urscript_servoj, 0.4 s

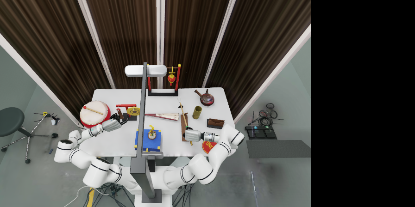R joints 44 -77 -27 -57 -122 87 -40, 341 -247 113, 48 7 -87, -15 99 -1, 20, tips -9 96 113, -26 115 144, -23 74 84, -38 78 71, -54 82 61. L joints -27 -81 -18 -51 141 103 39, 378 210 306, 87 -39 -31, -27 -89 37, 89, tips -3 77 136, 9 151 150, 15 79 82, 32 81 74, 49 84 68. Camera -158 -37 1309, 53 2 -85, 1 -100 -2
servoj([0.7759, -1.3403, -0.4635, -0.9908, -2.1240, 1.5182, -0.6976]) # right
rq_move(207) # right
set_thumb([-0.009, 0.096, 0.113]) # right
set_index([-0.026, 0.115, 0.144]) # right
set_middle([-0.023, 0.074, 0.084]) # right
set_ring([-0.038, 0.078, 0.071]) # right
set_little([-0.054, 0.082, 0.061]) # right
servoj([-0.4690, -1.4109, -0.3207, -0.8918, 2.4562, 1.7999, 0.6840]) # left
rq_move(37) # left
set_thumb([-0.003, 0.077, 0.136]) # left
set_index([0.009, 0.151, 0.150]) # left
set_middle([0.015, 0.079, 0.082]) # left
set_ring([0.032, 0.081, 0.074]) # left
set_little([0.049, 0.084, 0.068]) # left

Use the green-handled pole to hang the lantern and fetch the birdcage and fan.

servoj([0.7984, -1.4190, -0.3923, -0.9522, -1.9802, 1.3695, -0.6401]) # right
rq_move(255) # right
set_index([-0.026, 0.114, 0.144]) # right
rq_move(22) # left
set_thumb([-0.003, 0.078, 0.136]) # left
set_index([0.009, 0.150, 0.150]) # left
